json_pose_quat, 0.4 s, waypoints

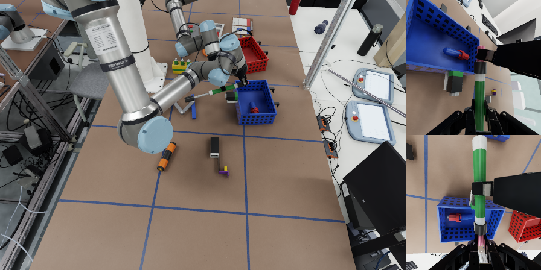R 576 -214 195, 35 28 -89, -29 94 18, 15. L 473 -238 168, 31 -69 -65, 6 -67 74, 22. Camera 416 -1124 1014, -3 58 -82, 100 6 1
{"right": {"position": [0.576, -0.214, 0.195], "rotation": [0.197, -0.125, 0.965, 0.119], "gripper": 0.015}, "left": {"position": [0.473, -0.238, 0.168], "rotation": [0.394, 0.905, 0.093, 0.134], "gripper": 0.022}}

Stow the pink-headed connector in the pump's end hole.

{"right": {"rotation": [0.194, -0.125, 0.966, 0.119], "gripper": 0.036}, "left": {"rotation": [0.393, 0.904, 0.098, 0.133], "gripper": 0.000}}
